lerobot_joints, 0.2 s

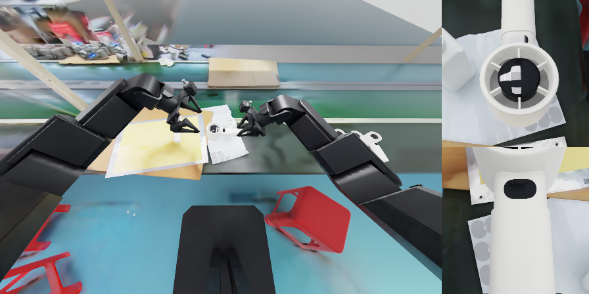R joints -35 25 36 -84 -57 59 65, 521 -56 171, -1 71 -71, 100 -1 -1, 32. L joints 43 -37 -43 90 69 -56 -64, 522 105 235, 0 -70 -71, -100 1 -1, 91. Torso joints 57. Base. Camera 217 25 571, 50 -1 -87, -1 -100 1
{"right_j1.pos": -34.6, "right_j2.pos": 25.3, "right_j3.pos": 36.2, "right_j4.pos": -83.7, "right_j5.pos": -56.7, "right_j6.pos": 58.6, "right_j7.pos": 65.3, "right_grip.pos": 32, "left_j1.pos": 43.2, "left_j2.pos": -37.3, "left_j3.pos": -43.2, "left_j4.pos": 89.6, "left_j5.pos": 69.4, "left_j6.pos": -55.7, "left_j7.pos": -64.5, "left_grip.pos": 91, "t1.pos": 57.1, "forward.pos": 0.0, "left.pos": 0.0, "turn_left.pos": 0.0}

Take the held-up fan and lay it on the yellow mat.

{"right_j1.pos": -34.6, "right_j2.pos": 25.3, "right_j3.pos": 36.2, "right_j4.pos": -83.7, "right_j5.pos": -56.7, "right_j6.pos": 58.6, "right_j7.pos": 65.3, "right_grip.pos": 0, "left_j1.pos": 42.1, "left_j2.pos": -33.6, "left_j3.pos": -43.2, "left_j4.pos": 89.0, "left_j5.pos": 63.6, "left_j6.pos": -55.4, "left_j7.pos": -62.5, "left_grip.pos": 92, "t1.pos": 57.1, "forward.pos": 0.0, "left.pos": 0.0, "turn_left.pos": 0.0}
